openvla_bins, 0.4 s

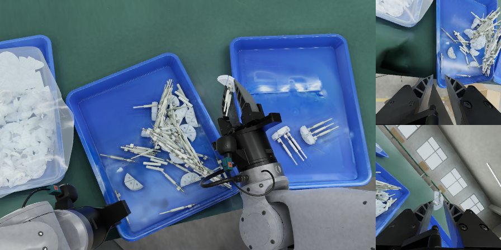R 78 -66 827, -25 -93 26, 64 -36 -68, 19. L -137 171 815, 18 7 98, 87 -48 -13, 25. Camera 887, 0 -36 -93

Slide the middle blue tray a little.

128 128 128 128 128 128 0 129 130 143 128 128 128 80
